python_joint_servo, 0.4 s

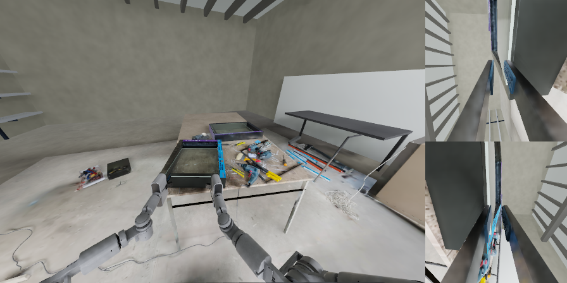R joints -68 115 69 -44 61 -25 -158, 666 -6 123, 98 15 -13, 13 -1 99, 16. L joints -103 -80 139 -83 69 45 0, 672 293 126, 99 -1 -13, -13 1 -99, 16. Torso joints 225. Base. Camera 49 -1 693, 90 0 -44, 0 -100 0
right.servo_j([-1.181, 2.001, 1.198, -0.762, 1.070, -0.443, -2.751])
right.gripper.move(0.016)
left.servo_j([-1.799, -1.396, 2.425, -1.444, 1.204, 0.786, -0.008])
left.gripper.move(0.016)
torso.move(0.225)
base.move(0.000, 0.000, 0.000)

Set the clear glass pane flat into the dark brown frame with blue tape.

right.servo_j([-0.983, 1.986, 1.176, -0.479, 0.985, -0.507, -2.512])
left.servo_j([-1.882, -1.436, 2.398, -1.283, 1.241, 0.716, -0.093])
